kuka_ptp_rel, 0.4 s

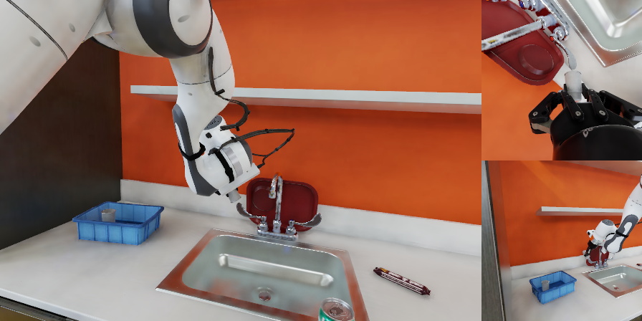R joints -31 35 18 -107 -67 185 -2, 756 -86 153, 68 1 -74, -54 68 -49, 39. Camera -88 -352 414, 95 26 -16, 28 -96 5

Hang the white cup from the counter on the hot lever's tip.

PTP_REL {A1 2.62, A2 3.89, A3 -4.99, A4 2.97, A5 -0.46, A6 3.23, A7 0.48}
GRIP(0.4)
